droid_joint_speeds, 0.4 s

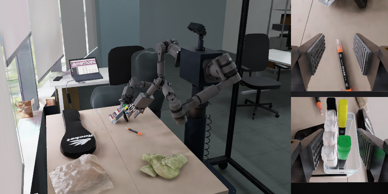R joints -97 95 106 -115 70 68 -115, 460 -151 92, 50 76 -41, 64 0 77, 40. L joints 22 85 -23 -103 -37 75 -24, 442 -4 99, 40 -43 -81, -92 -25 -32, 39. Camera 938 1614 847, -32 -88 -34, -94 34 0

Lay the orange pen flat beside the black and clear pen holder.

[-0.03, -0.15, 0.00, 0.03, 0.19, -0.03, -0.02, 0.28, -0.12, 0.03, -0.07, 0.17, -0.33, 0.11, 0.03, 0.49]
